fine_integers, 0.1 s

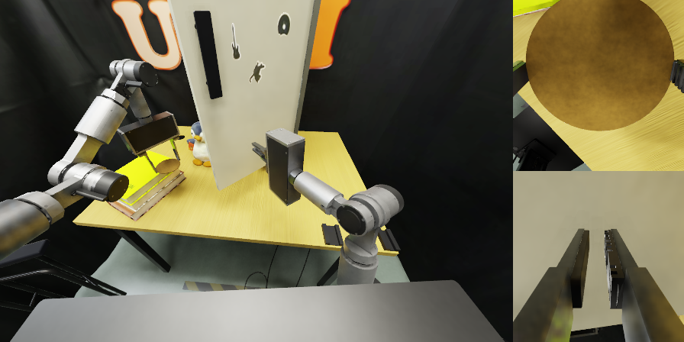R 544 -12 302, 87 46 -16, -14 -7 -99, 10. L 644 327 172, 0 0 -100, 77 -64 0, 88. Base. Head -2 42. Camera 142 -3 578, 74 -2 -67, -4 -100 -1
54401,-1228,30223,-15404,9316,-7923,1001,64448,32691,17241,-28417,-13345,9,8772,0,0,0,-329,7311

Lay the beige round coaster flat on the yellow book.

54405,-1226,30216,-15404,9319,-7925,966,64556,33574,17296,-28601,-13000,19,8401,0,0,6,-338,7312
